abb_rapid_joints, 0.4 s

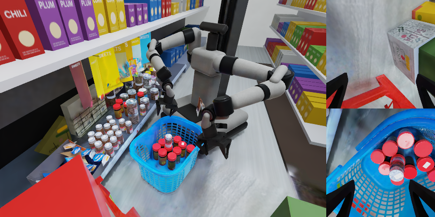R joints -75 15 -74 -98 -66 -78 -51, 349 44 190, 20 -8 -98, -90 37 -21, 71. L joints -18 92 -10 -120 -27 -60 -92, 341 422 210, -5 47 -88, -22 86 47, 89. Camera 781 687 761, -45 -69 -56, -84 55 0
T_ROB_R: MoveAbsJ [-75.4,14.9,-74.5,-97.6,-65.9,-78.4,-50.6], vmax, fine, tool0;
T_ROB_R: g_MoveTo 71.3;
T_ROB_L: MoveAbsJ [-18.1,92.3,-10.3,-120.1,-26.9,-60.3,-92.2], vmax, fine, tool0;
T_ROB_L: g_MoveTo 89.5;

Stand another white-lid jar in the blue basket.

T_ROB_R: MoveAbsJ [-73.6,17.5,-73.1,-99.0,-66.5,-78.1,-49.2], vmax, fine, tool0;
T_ROB_R: g_MoveTo 73.0;
T_ROB_L: g_MoveTo 89.3;
